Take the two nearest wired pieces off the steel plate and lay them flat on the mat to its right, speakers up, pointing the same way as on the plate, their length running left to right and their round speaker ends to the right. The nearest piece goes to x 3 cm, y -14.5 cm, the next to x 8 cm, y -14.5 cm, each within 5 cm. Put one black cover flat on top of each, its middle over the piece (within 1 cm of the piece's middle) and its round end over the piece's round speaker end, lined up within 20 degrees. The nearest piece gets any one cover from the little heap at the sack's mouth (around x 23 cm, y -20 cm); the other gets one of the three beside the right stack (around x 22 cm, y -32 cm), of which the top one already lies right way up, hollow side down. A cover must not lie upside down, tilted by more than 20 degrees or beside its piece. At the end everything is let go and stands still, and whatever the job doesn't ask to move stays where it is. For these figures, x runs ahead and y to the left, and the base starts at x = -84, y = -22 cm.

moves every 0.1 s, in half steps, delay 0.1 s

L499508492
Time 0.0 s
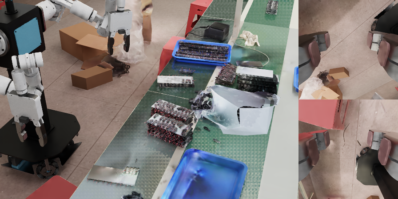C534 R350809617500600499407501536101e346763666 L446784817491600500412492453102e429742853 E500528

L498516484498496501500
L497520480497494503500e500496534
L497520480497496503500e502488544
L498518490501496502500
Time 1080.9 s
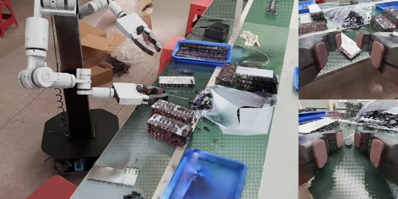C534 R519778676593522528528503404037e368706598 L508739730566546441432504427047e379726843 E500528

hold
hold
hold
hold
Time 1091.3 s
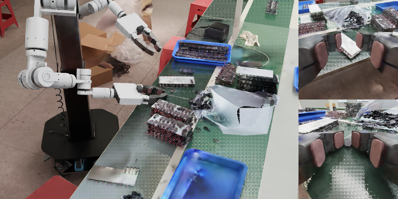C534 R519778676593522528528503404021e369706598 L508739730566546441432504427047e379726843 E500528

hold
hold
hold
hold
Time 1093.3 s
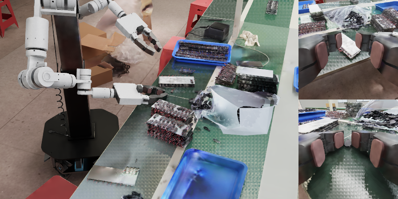C534 R519778676593522528528503404021e369706598 L508739730566546441432504427045e379726843 E500528

hold
hold
hold
hold
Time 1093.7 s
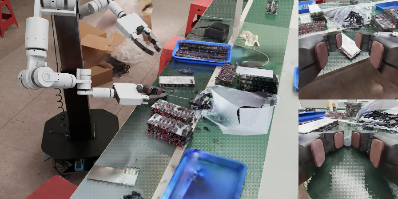C534 R519778676593522528528503404021e369706598 L508739730566546441432504427045e379726843 E500528

hold
hold
hold
hold
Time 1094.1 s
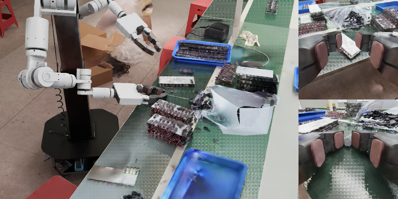C534 R519778676593522528528503404021e369706598 L508739730566546441432504427045e379726843 E500528

hold
hold
hold
hold
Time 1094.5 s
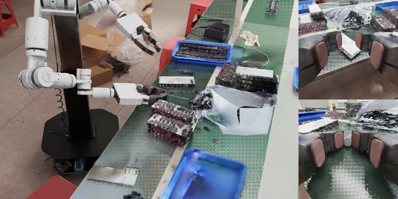C534 R519778676593522528528503404021e369706598 L508739730566546441432504427046e379726843 E500528

hold
hold
hold
hold
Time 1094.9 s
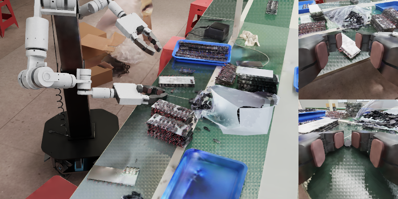C534 R519778676593522528528503404020e369706598 L508739730566546441432504427044e379726843 E500528

hold
hold
hold
hold
